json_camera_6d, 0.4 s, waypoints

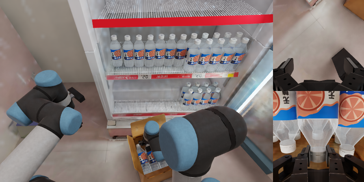R 74 355 972, -2 58 81, -95 24 -19, 24. L -310 152 716, 2 68 73, 77 45 -45, 85. Camera 1216, -2 -67 -74
{"right": {"position": [0.074, 0.355, 0.972], "rotation": [0.310, 0.777, -0.548, -0.951, 0.242, -0.195], "gripper": 0.024}, "left": {"position": [-0.310, 0.152, 0.716], "rotation": [0.637, -0.570, 0.518, 0.770, 0.454, -0.447], "gripper": 0.085}}

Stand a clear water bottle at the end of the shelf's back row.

{"right": {"position": [0.073, 0.301, 0.912], "rotation": [0.307, 0.826, -0.473, -0.951, 0.241, -0.195], "gripper": 0.000}, "left": {"position": [-0.310, 0.152, 0.716], "rotation": [0.637, -0.570, 0.518, 0.770, 0.454, -0.447], "gripper": 0.085}}
